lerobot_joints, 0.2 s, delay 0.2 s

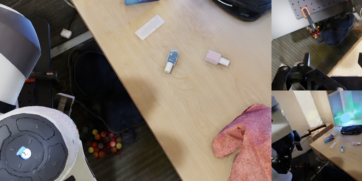R joints -13 -34 -20 -152 -2 107 -7, 264 -141 302, -13 24 -96, 39 91 18, 88. Camera 395 -275 926, 4 31 -95, 99 -13 0
{"j1.pos": -13.2, "j2.pos": -34.2, "j3.pos": -19.9, "j4.pos": -152.1, "j5.pos": -2.1, "j6.pos": 106.7, "j7.pos": -7.0, "grip.pos": 100}

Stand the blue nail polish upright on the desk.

{"j1.pos": -6.4, "j2.pos": -11.0, "j3.pos": -16.7, "j4.pos": -145.6, "j5.pos": 24.3, "j6.pos": 118.3, "j7.pos": 17.1, "grip.pos": 100}
